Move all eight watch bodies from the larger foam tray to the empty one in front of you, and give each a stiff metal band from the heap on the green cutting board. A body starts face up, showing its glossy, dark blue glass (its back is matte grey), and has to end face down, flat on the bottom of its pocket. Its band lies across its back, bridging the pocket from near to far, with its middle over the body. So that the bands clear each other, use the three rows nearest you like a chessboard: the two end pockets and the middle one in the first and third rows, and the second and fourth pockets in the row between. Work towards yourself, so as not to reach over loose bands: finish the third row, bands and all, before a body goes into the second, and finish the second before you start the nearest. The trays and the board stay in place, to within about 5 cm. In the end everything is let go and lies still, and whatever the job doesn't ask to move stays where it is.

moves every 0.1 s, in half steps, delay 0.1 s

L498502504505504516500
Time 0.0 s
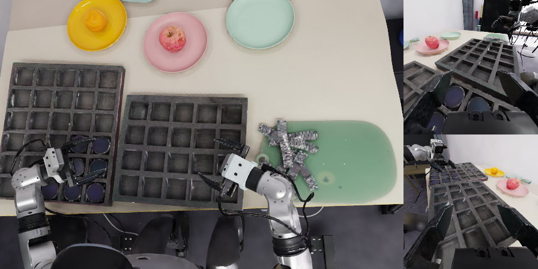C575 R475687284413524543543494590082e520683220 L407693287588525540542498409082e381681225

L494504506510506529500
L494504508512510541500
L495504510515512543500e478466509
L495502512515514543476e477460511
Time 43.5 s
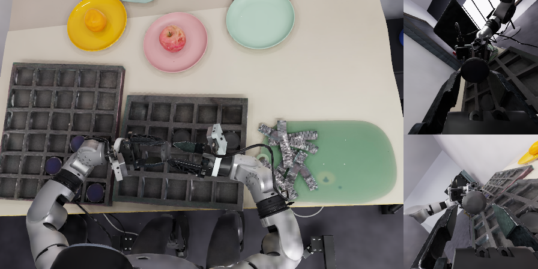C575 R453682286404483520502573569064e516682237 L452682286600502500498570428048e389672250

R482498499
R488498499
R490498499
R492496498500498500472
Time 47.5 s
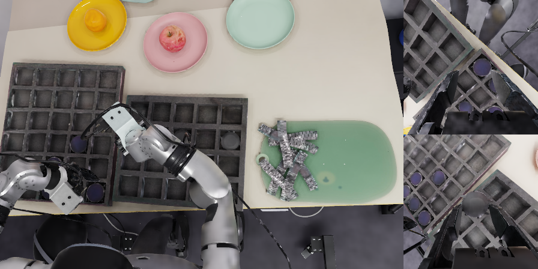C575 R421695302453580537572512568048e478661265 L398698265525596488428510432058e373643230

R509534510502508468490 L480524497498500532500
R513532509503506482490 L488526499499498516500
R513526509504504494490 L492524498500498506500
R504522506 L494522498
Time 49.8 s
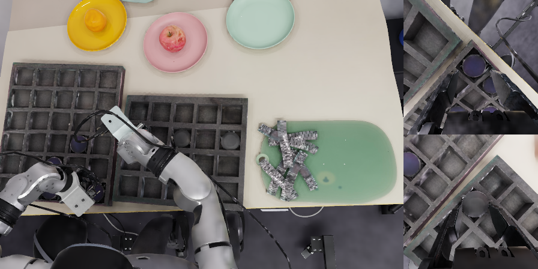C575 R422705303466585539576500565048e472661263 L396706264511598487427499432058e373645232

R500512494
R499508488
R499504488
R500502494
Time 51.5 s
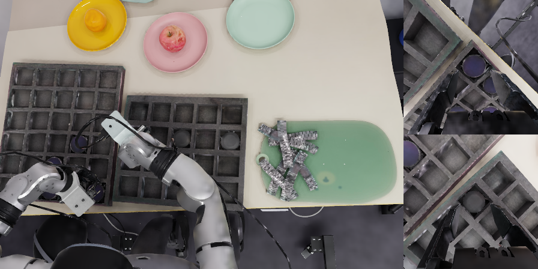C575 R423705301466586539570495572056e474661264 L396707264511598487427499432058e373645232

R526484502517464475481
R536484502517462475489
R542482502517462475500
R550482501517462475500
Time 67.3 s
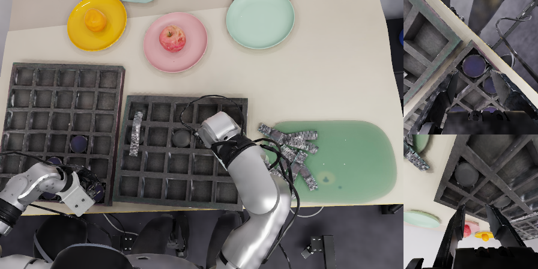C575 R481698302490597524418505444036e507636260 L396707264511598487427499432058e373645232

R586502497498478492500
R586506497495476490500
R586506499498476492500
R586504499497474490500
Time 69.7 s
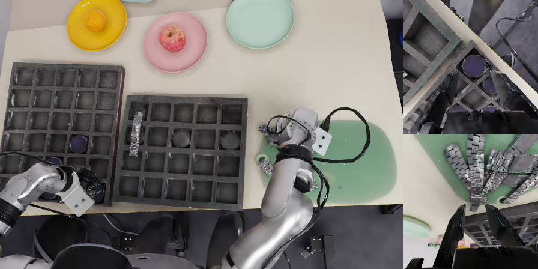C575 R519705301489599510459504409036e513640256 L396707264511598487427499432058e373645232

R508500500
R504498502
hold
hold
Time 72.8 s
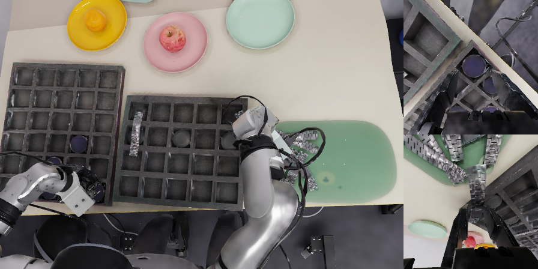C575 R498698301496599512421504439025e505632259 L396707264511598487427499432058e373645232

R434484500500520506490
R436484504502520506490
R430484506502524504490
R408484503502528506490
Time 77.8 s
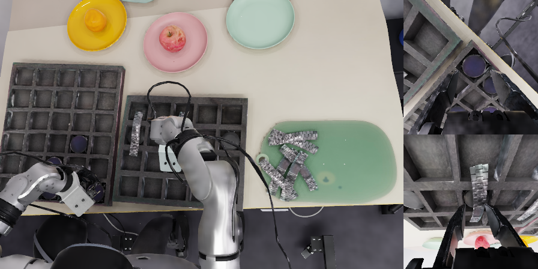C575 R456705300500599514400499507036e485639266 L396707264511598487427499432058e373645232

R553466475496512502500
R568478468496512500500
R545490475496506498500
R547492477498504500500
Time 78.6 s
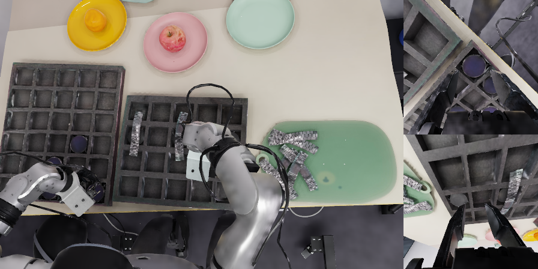C575 R478698293502599511402499520036e503630259 L396707264511598487427499432058e373645232

R553496479500502500500
R569494472500504500500
R547498477
R545500477498500498500
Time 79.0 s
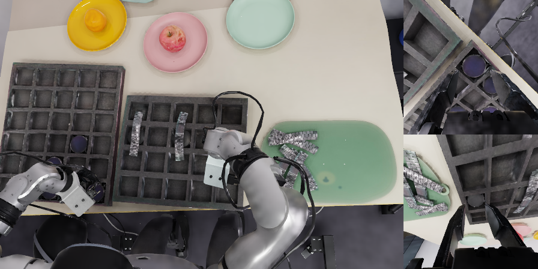C575 R489698289502599511403499525036e512630254 L396707264511598487427499432058e373645232

R555498477498502500500
R572498472498504500500
R547500479
R547502479498500498500
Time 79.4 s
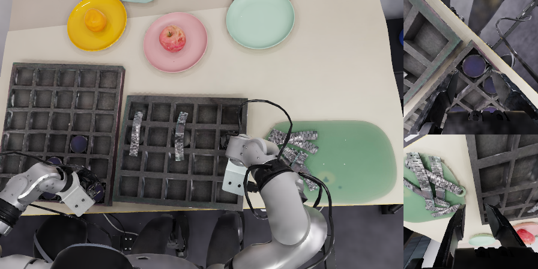C575 R500697286503599510404500528036e518630248 L396707264511598487427499432058e373645232

R555502477498502498500
R572502472498506500500
R549502481
R551504481498502498500
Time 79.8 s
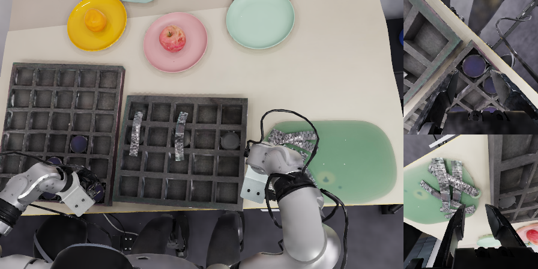C575 R510698281504600509405501531036e522631242 L396707264511598487427499432058e373645232

R551506481498504498500
R559506479498506498500
R549508481498504498500
R533506486
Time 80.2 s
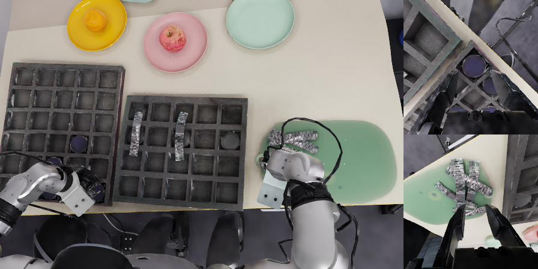C575 R519698279504600509406501534036e524632239 L396707264511598487427499432058e373645232

R523514489498504500500
R518520491
R516522493498506500500
R514516495
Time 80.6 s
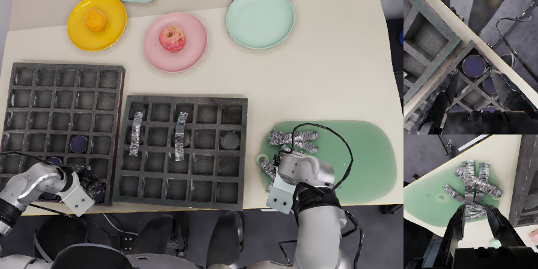C575 R522701277504600507407502536036e525633237 L396707264511598487427499432058e373645232

R512514497
R510516495498504498500
R512516495
R510516495
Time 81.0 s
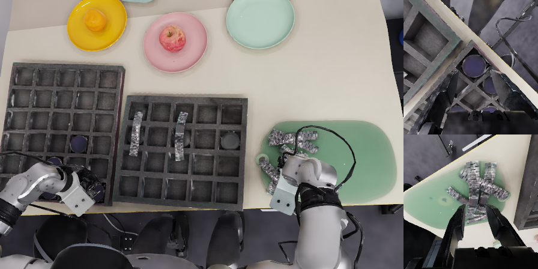C575 R525703276505600506408502539036e526634238 L396707264511598487427499432058e373645232

R506510498e504512498
R502506498e504510498
R494498506
R496496506
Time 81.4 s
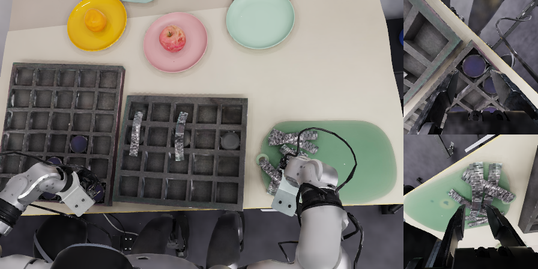C575 R525705276506600506408503539036e526635238 L396707264511598487427499432058e373645232

R498498504
R496498502
hold
hold
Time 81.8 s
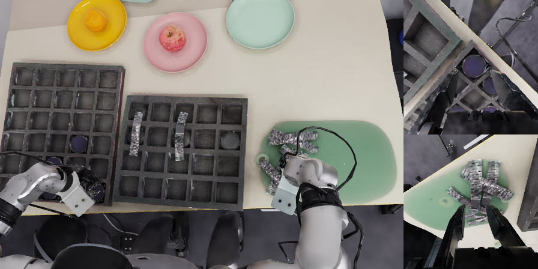C575 R525704276506600507408503539036e526635238 L396707264511598487427499432058e373645232

hold
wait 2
R502522498500504500500
R504542498500506500500
R502544500
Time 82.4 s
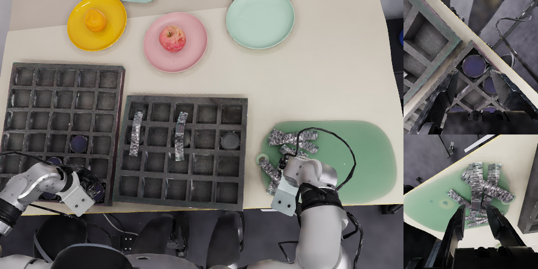C575 R525707275505600505409503540036e526636238 L396707264511598487427499432058e373645232

R502532502
R502518502
R502514500
R502508500
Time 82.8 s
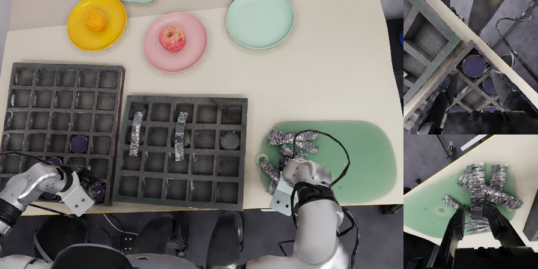C575 R525712276505600506409502540036e526637240 L396707264511598487427499432058e373645232

R502506498
R502502498498500500473
R502502498498500500473
R504502498498500500484
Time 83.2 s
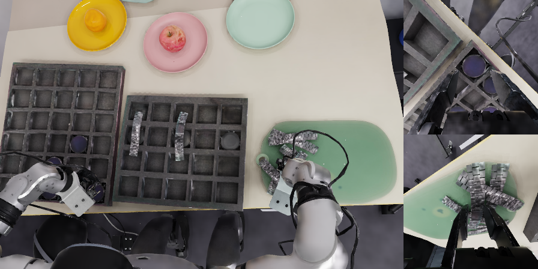C575 R525712276505600506408502540025e525638240 L396707264511598487427499432058e373645232

R504502498500502498484
R504502498500502498484
R502480498
R502458498
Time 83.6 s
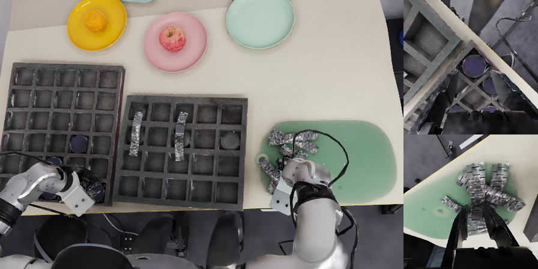C575 R525712276506600506409503541025e525637240 L396707264511598487427499432058e373645232

R473432514496490502490
R440420530494478504490
R422436543494476506490
R422456545496482506490
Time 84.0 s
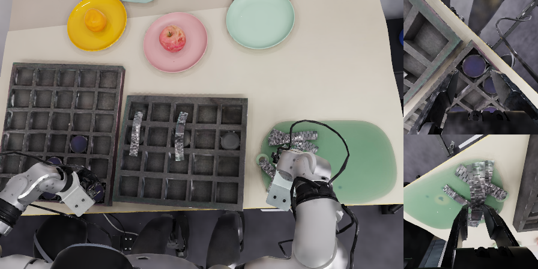C575 R519700280506600504405504532025e523634242 L396707264511598487427499432058e373645232

R424470544498488506490
R448476535502494506490
R448480535502494504490
R440482540502492504490
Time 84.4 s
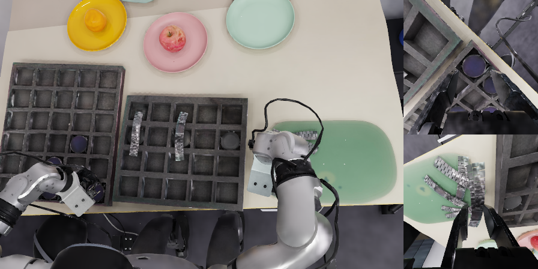C575 R510698285505600501404505527025e517633250 L396707264511598487427499432058e373645232

R421482551500488506490e459508546
R444482537502492506490e474510530
R444488537502492506490
R442490539502490506490
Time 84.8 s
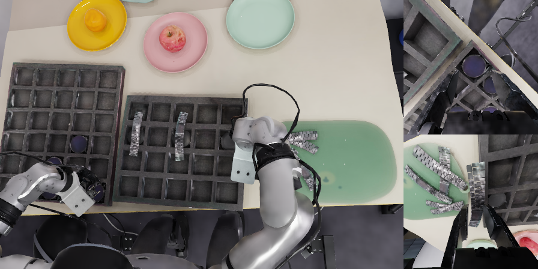C575 R500697291504600500402504520025e511635256 L396707264511598487427499432058e373645232

R436494542502490506490
R448492535502494506490
R467490524502496506490
R477500517502496506490
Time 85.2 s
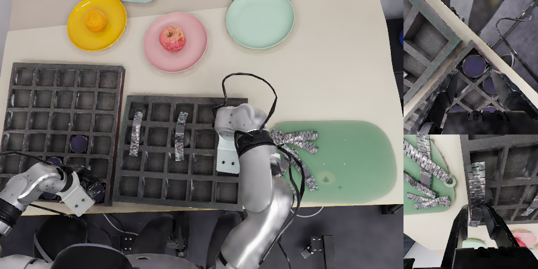C575 R490698296503600499401503513025e505637261 L396707264511598487427499432058e373645232

R483506515502496504490
R483510513502494504490
R487506515502494504490
R491504513502496504490
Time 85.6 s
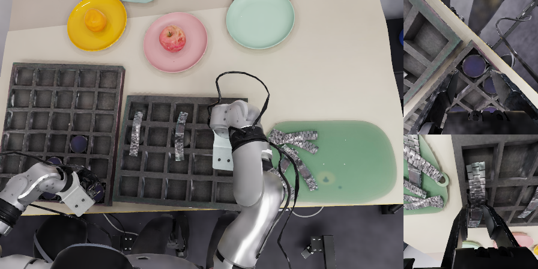C575 R488701297502600498401502510025e501640263 L396707264511598487427499432058e373645232

R489504513502496502490
R489502513
R489504511504496502490
R495498510
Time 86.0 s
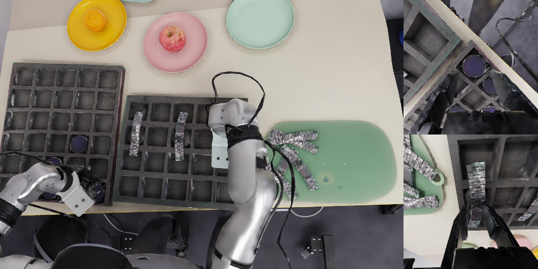C575 R486704298501600498400501508025e499642264 L396707264511598487427499432058e373645232

R496494508
R496492506
R496492506
R496492506
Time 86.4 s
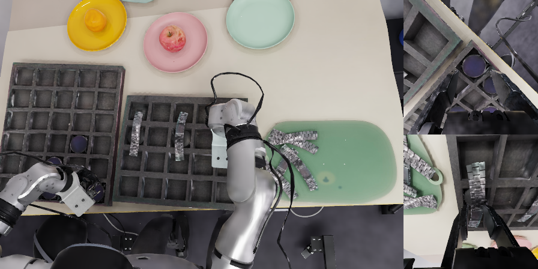C575 R486704298501600498400501507025e499643264 L396707264511598487427499432058e373645232

R496492506
R498492506
R498492506
R498494504
R498496502
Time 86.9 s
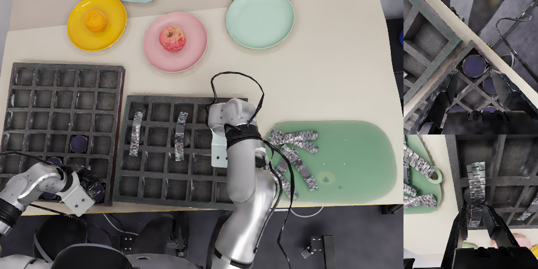C575 R486703299501600499400501508025e499642264 L396707264511598487427499432058e373645232

hold
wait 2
R500512498498498498490 L502510498
R502524496 L504520498
R504528496 L502528498
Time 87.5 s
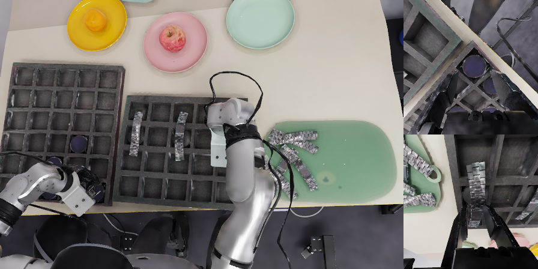C575 R485704299500600499400500507025e499643265 L396708264512598487427500432058e373646232

R506526496 L500528498
R502520498 L498520500
R502516498 L496514500
R502510498 L498508500
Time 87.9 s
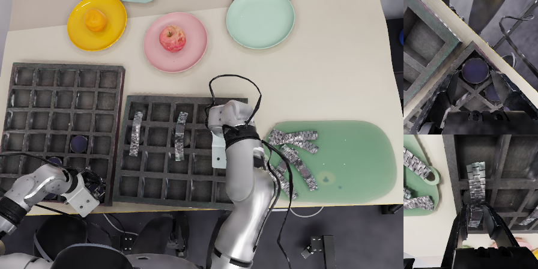C575 R486707299501600499400501506025e498644265 L396711264512598487426500432058e373647233

R504508498 L498506500
R504506498500500498514 L498504500500500502479
R502506496500500498512 L498502500500500502479
R502506496498500500509 L498502498500500502488
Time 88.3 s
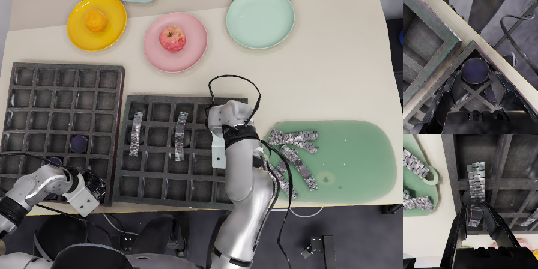C575 R486707299501600499400501506035e498645265 L396712264511598487426499432048e373647233

R504504498 L498502498500500500490
R504504500 L498502498500500500490
L498502498500500500490
R500486498 L500480500
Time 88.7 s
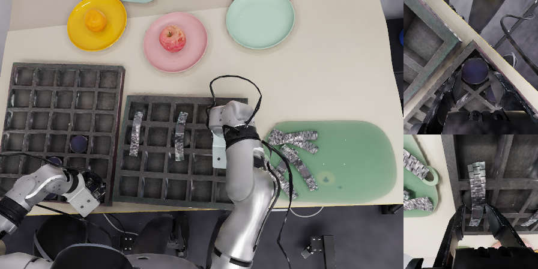C575 R486708299501600499400501507036e499644265 L396712264512598487426500432048e373647233

R498468498500500502500 L500460500
R496462498501498518500 L506456502499492486490
R490468497500498532500 L516464505500484470490
R488472495500498538529 L527470508498480460490
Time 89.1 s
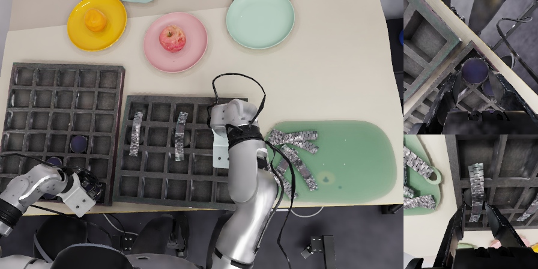C575 R486703299492600499400492506036e501643264 L396707264517598487430502429048e373645232

R488476495500498538529 L531468514498478458490
R485476491500498540517 L541466520497478456490
R481474489500498540500 L547466521497478456490
R479472487500500540500 L556464525495478456490
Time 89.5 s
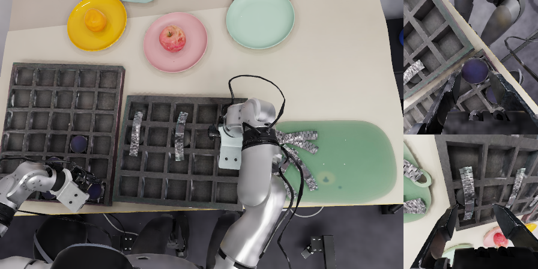C575 R484699297470595499405470506064e505643262 L402703266541591488442515420047e373645231

R475472485500498540500 L560464527493478456490
R471474484500498540500 L564462528493478456490
R469472484502498540500 L564462530492478458490
R467472482502498542500 L568462532492480458490
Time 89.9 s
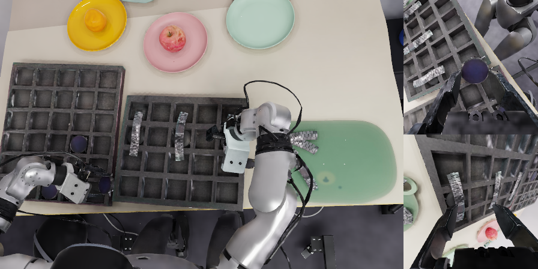C575 R480695295449586500414449506064e509644260 L412698269562578490457523412047e373647233

R465470482502496542500 L570460534489482457490
R463470484502496542500 L572458536489482457490
R463470484502498542500 L572458538489482457490
R463470482502498542500 L572458538489484457490
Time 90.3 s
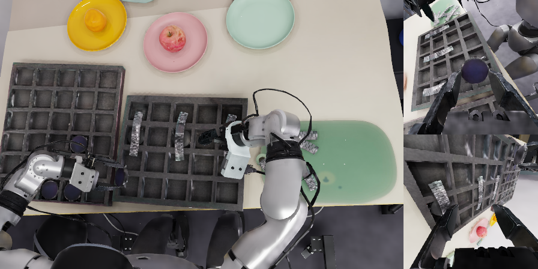C575 R475691292430571500429430506064e514646257 L424694274579560491472523407047e374651237

R463468484504498542500 L570458538487484457490
R463468484504498542500 L568458536487486457490
R465470484505498544500 L566458536485486457490
R465470486505498544500 L562460534485488457490e521544523
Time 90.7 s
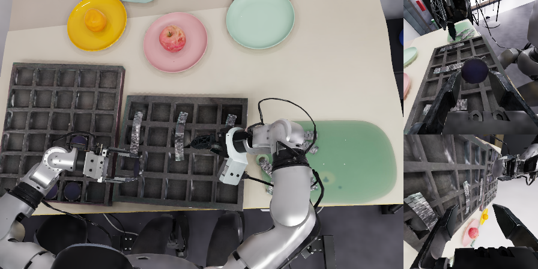C575 R469688289415552501448415505064e517649254 L436689279592539494486519403047e377657242

R469472490504498542500 L558464531485488457490e523546519
R478476495504500528500 L535468524492492470490
R482480495504500528500 L527466524494492472490
R480480493504500530500 L529470518492494470490
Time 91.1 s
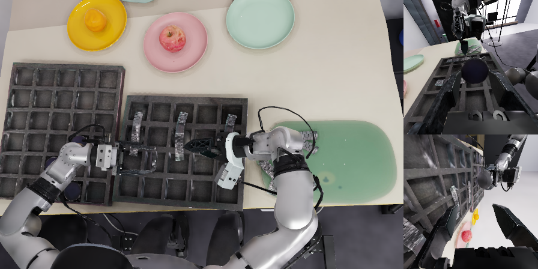C575 R465685287407536501464407504064e518653253 L444687282598521496494512401047e381664245

R482482493504500528500 L533472516492496470490
R482482495503498526500 L525472517494496470490
R484484495503498526500 L521474515494498472490
R486486495501498526500 L519476511494498472490
